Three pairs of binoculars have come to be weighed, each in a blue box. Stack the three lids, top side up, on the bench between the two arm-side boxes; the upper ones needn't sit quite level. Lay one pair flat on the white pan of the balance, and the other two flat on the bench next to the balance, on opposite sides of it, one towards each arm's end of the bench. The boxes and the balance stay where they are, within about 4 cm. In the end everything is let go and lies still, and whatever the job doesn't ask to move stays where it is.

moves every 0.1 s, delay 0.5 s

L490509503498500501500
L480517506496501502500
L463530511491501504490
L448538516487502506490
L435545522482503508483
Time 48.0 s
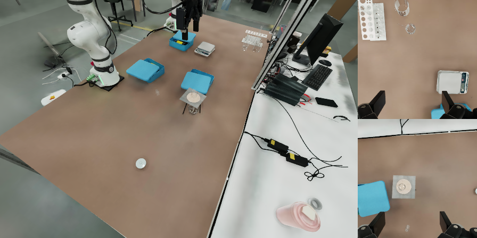C554 R514573400514599492449500414087e401527463 L636580636499600495454495412087e531528695

L427549526479504509491
L424552527476504510481
L422553526474503510489
L423553523473503511486
L424552521472503512495
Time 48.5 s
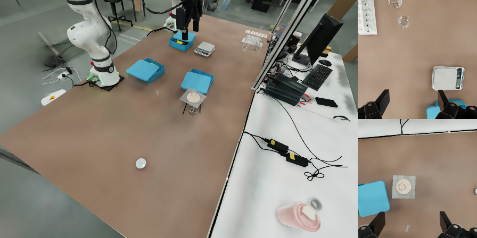C554 R514573400514599492449500414087e401527463 L629589638492599488454486412076e525527698

L425551519471503512495
L428550517471503513500
L429549516472503513500
L428546516472503514500
L429544515473503514500
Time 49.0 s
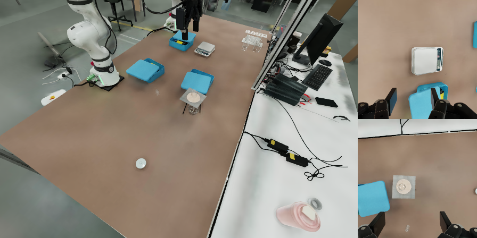C554 R514573400514599492449500414087e401527463 L601611648471587459456450425052e508524708

L431543515473503514500
L436543514476503514500
L440543513478503513500
L449539510482502511500
L457536509484502509500
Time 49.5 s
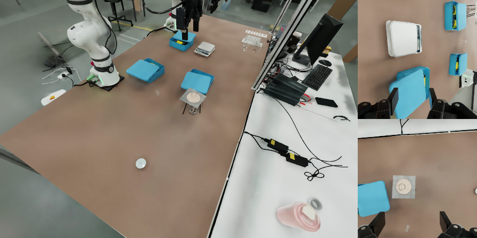C554 R514573400514599492449500414087e401527463 L578631656456565437466424445051e505524713

L468532506488501507500
L477529504490500505500
L487526500493500503500
L495524497495500502500
L501516497497500500500
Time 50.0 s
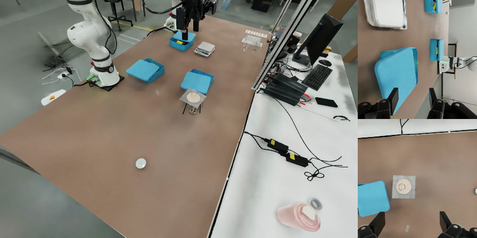C554 R514573400514599492449500414087e401527463 L553649663445539426478408468051e518525712

L505510497
L506505497
L506502496
L506500496
L505500496
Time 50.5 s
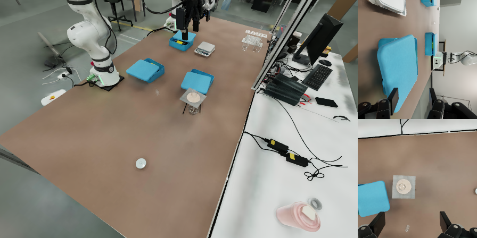C554 R514573400514599492449500414087e401527463 L544660665442529424484404476051e534529708

L504500497
L502501498
hold
hold
hold
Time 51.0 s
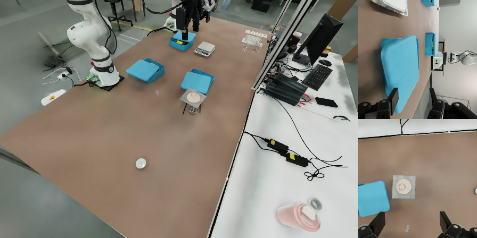C554 R514573400514599492449500414087e401527463 L545661664442529424483404477051e538530707

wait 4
L501512499500502500500
L501525499500505500500
L501538499500509501500
L500546499500512502500
L493547492500512502500
L487544486500511502500
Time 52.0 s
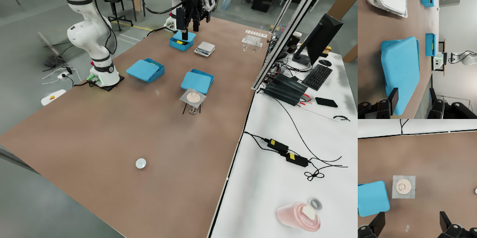C554 R514573400514599492449500414087e401527463 L545662664443529424482404477051e540532706

L480531480500508502500
L477519478500505501500
L479508480
L481502483
L483499488
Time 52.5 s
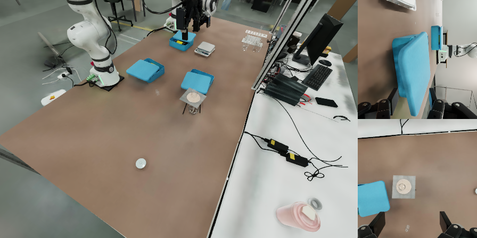C554 R514573400514599492449500414087e401527463 L545674662436530430479405478051e551538701

L485498490
L489497495500499499495
L493496497500499499495
L496496500
L497496500
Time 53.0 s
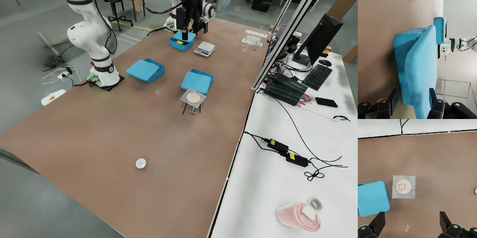C554 R514573400514599492449500414087e401527463 L537681654431528434480404480051e558544694

L497496500
L497496500
L497495500
L499495500
L500496500
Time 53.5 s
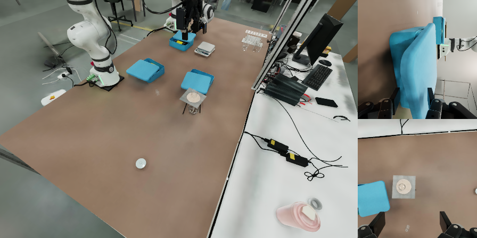C554 R514573400514599492449500414087e401527463 L535682652431528433480404480046e557544693

L501497500
L500497500501500500493
L500497501501500500493
L500492501501500501487
L500487501501500501493
L499480500501500501488
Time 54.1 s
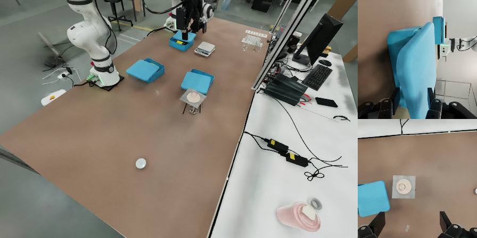C554 R514573400514599492449500414087e401527463 L534681652432529433479404480046e556543693

L498473500501500502494
L496468499501500503488
L495465499501501503492
L494465500501502503474
L495467502501502504480
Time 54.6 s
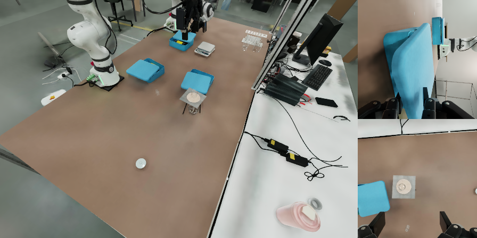C554 R514573400514599492449500414087e401527463 L534678652432530432477404481031e552540695

L496469503501502504482
L498472505502502504485
L498468505501502504485
L497464504501502504485
L497470504501501504490
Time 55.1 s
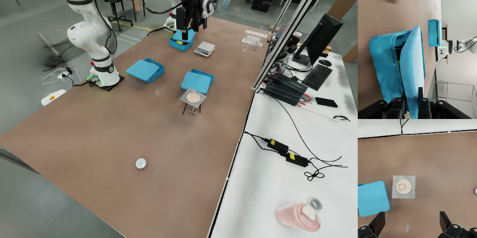C554 R514573400514599492449500414087e401527463 L534670650433530432477405481016e544534698

L497478505501501504490
L497485505501502504490
L497490506501502504490
L498492506501502504490
L499493506501502505490
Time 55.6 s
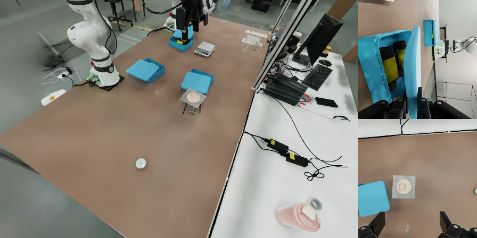C554 R514573400514599492449500414087e401527463 L534662650433530432477405480014e534529702

L500494504501502504490
L502495503
L504497501
L503499500
L502500500
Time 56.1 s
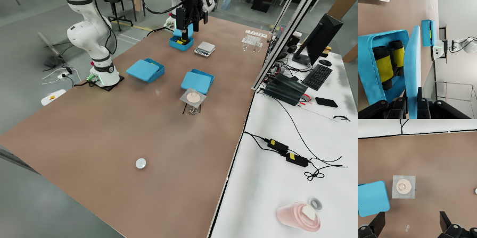C554 R514573400514599492449500414087e401527463 L533659650433530432477405480014e529527704

hold
hold
hold
hold
hold
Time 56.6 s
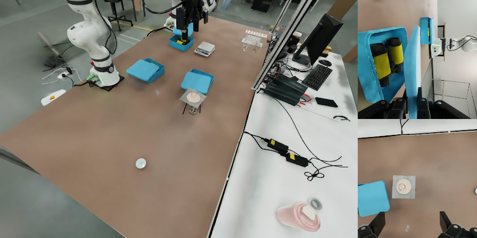C554 R514573400514599492449500414087e401527463 L533657651431529433479404479014e529527704

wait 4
L494502488
L489502477500502500490
L482503457500505500490
L476505441501507501490
L470508429503510501490
L468511424505512500490
L469513422506513499490
L470513421506514499490
L471514421506514499490
L472514420505514500490
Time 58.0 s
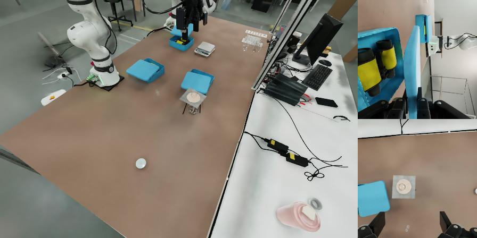C554 R514573400514599492449500414087e401527463 L526656638426526438480404482014e530528698

L472515419505514500490
L472516417505514500490
L473518417505513500490
L473519416505512500490
L475525425505510499490
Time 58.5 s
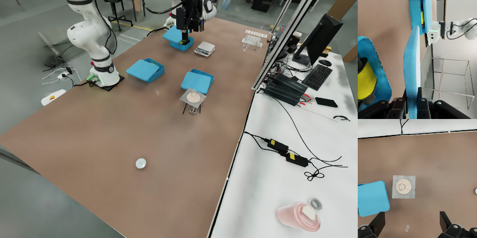C554 R514573400514599492449500414087e401527463 L514656613416529454477404482014e531530686

L478530433504509499490
L484537449504508499490
L490542461503506499490
L496544474502504498490
L499543483502503498490
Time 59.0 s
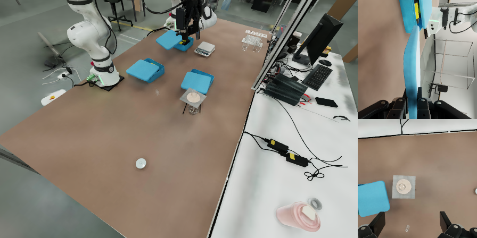C554 R514573400514599492449500414087e401527463 L503657585408529473475405482014e536539669

L500538489502502498490
L499534491501501497490
L499529492501500497490
L499526493500500497490
L498523494500500496490
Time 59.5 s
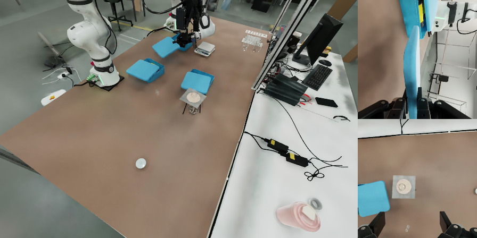C554 R514573400514599492449500414087e401527463 L497667571406529483474405482014e540551655

L498521495499500496490
L498518496499500496514
L499515497499501496508
L501517498500501494520
L503520499501501492513
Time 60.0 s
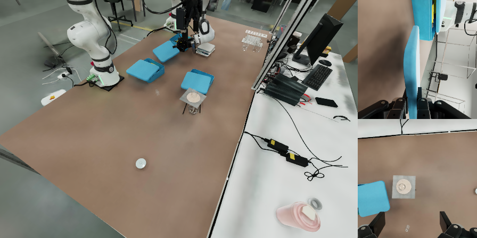C554 R514573400514599492449500414087e401527463 L497676570405528484475405480014e543559651

L504524500503500490514
L505527501505500488505
L504526502506500488500
L504525503506500488500
L507520505506500489500
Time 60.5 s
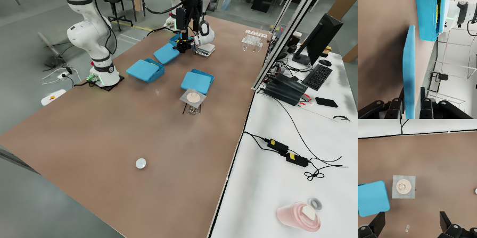C554 R514573400514599492449500414087e401527463 L498678569405529485474405480028e544560650

L512516508505500490500
L516512511504500492500
L519508512502499493500
L518505512502499494500
L517502512501499495500
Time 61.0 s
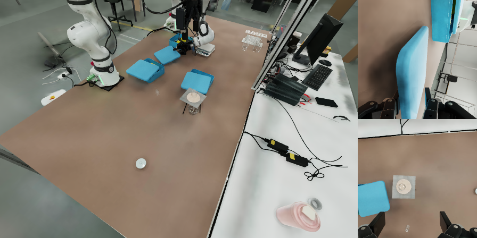C554 R514573400514599492449500414087e401527463 L500684570408538487466409476038e543560649

L511501511501500496500
L505500509501500497500
L501499508
L499499507
L498499507
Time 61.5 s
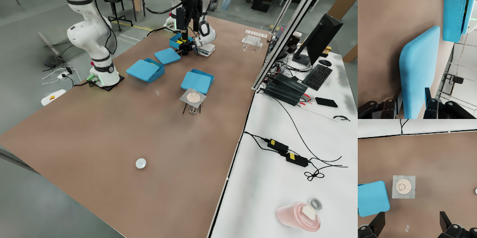C554 R514573400514599492449500414087e401527463 L506688573410543488461412473038e543560649

L498499507
L499499506
L500499504
hold
hold
L500503499
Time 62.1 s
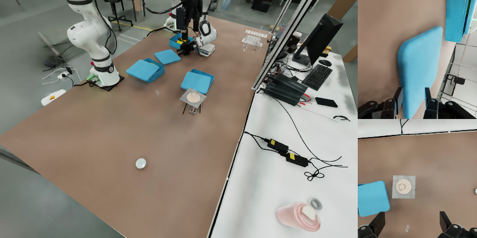C554 R514573400514599492449500414087e401527463 L507688574411543488461412473038e543560649

L500504498
L500504498
L500502498
L500502498
L500501498
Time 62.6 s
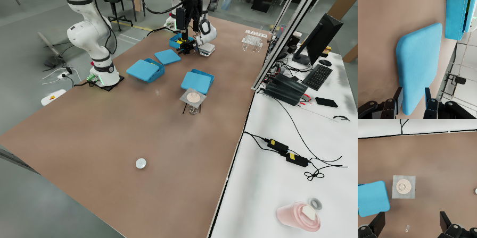C554 R514573400514599492449500414087e401527463 L507687576411544489460413473038e542558650

hold
hold
L503494501
L506488503
L508480504
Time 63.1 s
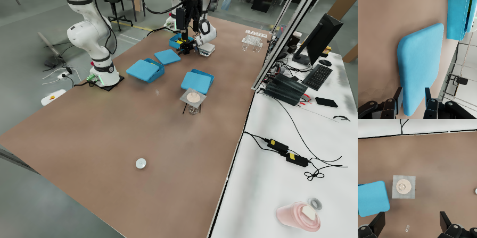C554 R514573400514599492449500414087e401527463 L507688576412546489459413473038e542558650

L509473505
L507463507
L505456509
L508446516502497498500
L511438522504494494500
L516445535507489487511
L520454545510484481511
L522470551512481476514
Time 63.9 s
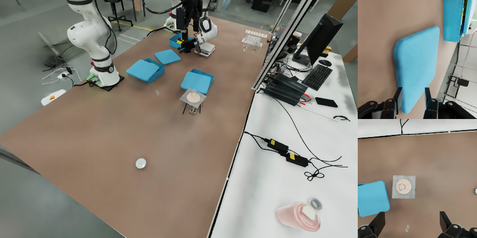C554 R514573400514599492449500414087e401527463 L510683575412547487458414473038e540554653

L521480554514480475505
L519488554516480475500
L518492552517480476500
L519496551518480478500
L520498550519479479500
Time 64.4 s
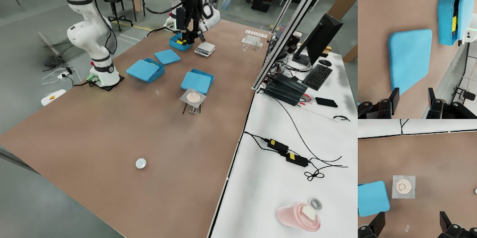C554 R514573400514599492449500414087e401527463 L517667580421558481451422461049e531539667

L519506548519480481500
L517513545518481482500
L508522532514486487500
L500528519510490491500
L495529508506495495500
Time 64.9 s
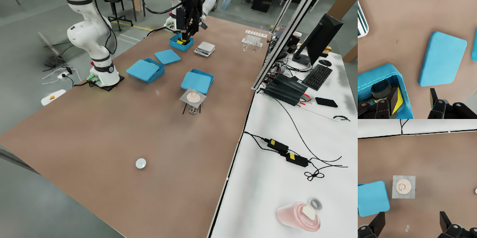C554 R514573400514599492449500414087e401527463 L526664597448583480445450434054e516527686

L493529501503498497500
L495522498
L496515497
L497508496
L497503495
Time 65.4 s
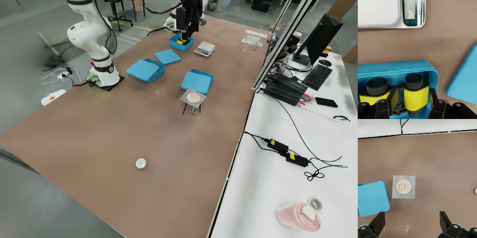C554 R514573400514599492449500414087e401527463 L530671610468594488453473416054e511525693

L497501495
L497501495
L497501495
L498501495
L499501496
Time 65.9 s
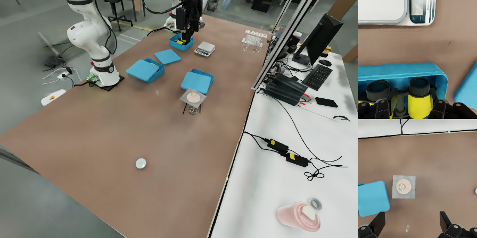C554 R514573400514599492449500414087e401527463 L530677612471595490453477415054e512526689

L500501498
hold
hold
hold
hold
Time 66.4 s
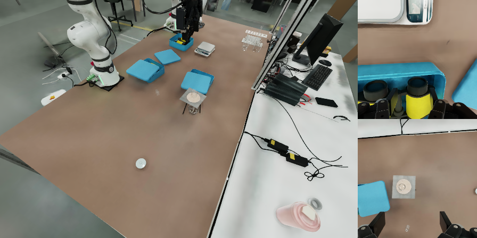C554 R514573400514599492449500414087e401527463 L529677611471595490453476415054e512526688

hold
hold
L499503499
L497507498
L496511497
L495515498
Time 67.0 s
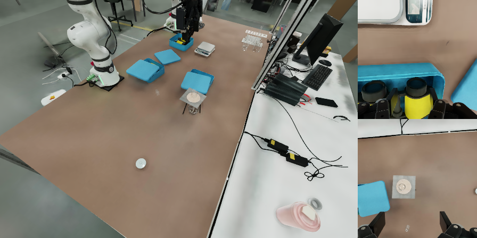C554 R514573400514599492449500414087e401527463 L529677610470595490454476415054e513526687

L495517498
L495518497
L495518497
L494518496
L493518497
L492518498
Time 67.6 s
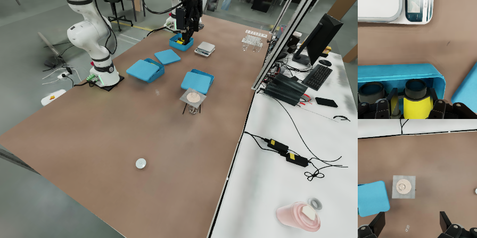C554 R514573400514599492449500414087e401527463 L528680610470595490455476414054e514527685

L491517499
L491516499
L493513499
L494511498
L496508498
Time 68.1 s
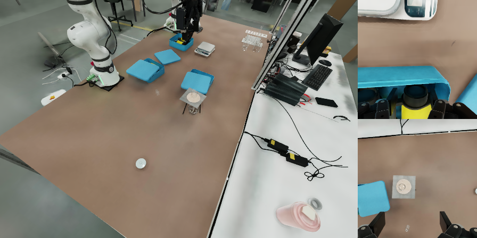C554 R514573400514599492449500414087e401527463 L526686609470595490456477413054e517529680

L497506499
L498504499
L499502499
L499501499499503500460
L499500499499503500460
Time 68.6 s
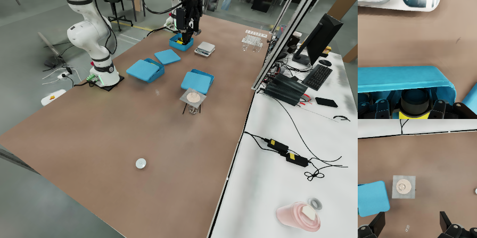C554 R514573400514599492449500414087e401527463 L523690609470595490456477413054e519530675

L499499500499502500460
L500498501500501500460
L500495501500501500460
L500491501500501500460
L500486501
